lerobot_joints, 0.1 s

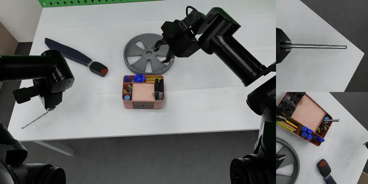R joints -52 -33 53 -80 -4 4 83, 496 -80 220, -14 62 -77, 89 41 17, 59. L joints -98 46 -138 -97 -108 -74 15, 334 434 80, -22 37 -90, 84 54 1, 6. Camera -1 -1 857, 46 2 -89, -3 -100 -4
{"right_j1.pos": -52.1, "right_j2.pos": -32.8, "right_j3.pos": 52.7, "right_j4.pos": -80.0, "right_j5.pos": -4.2, "right_j6.pos": 3.9, "right_j7.pos": 82.6, "right_grip.pos": 55, "left_j1.pos": -97.9, "left_j2.pos": 46.3, "left_j3.pos": -138.0, "left_j4.pos": -97.2, "left_j5.pos": -107.8, "left_j6.pos": -73.9, "left_j7.pos": 14.7, "left_grip.pos": 6}

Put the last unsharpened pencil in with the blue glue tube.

{"right_j1.pos": -52.1, "right_j2.pos": -32.8, "right_j3.pos": 52.7, "right_j4.pos": -80.0, "right_j5.pos": -4.2, "right_j6.pos": 3.9, "right_j7.pos": 82.6, "right_grip.pos": 56, "left_j1.pos": -106.9, "left_j2.pos": 53.5, "left_j3.pos": -135.7, "left_j4.pos": -108.4, "left_j5.pos": -97.9, "left_j6.pos": -71.9, "left_j7.pos": 5.9, "left_grip.pos": 0}
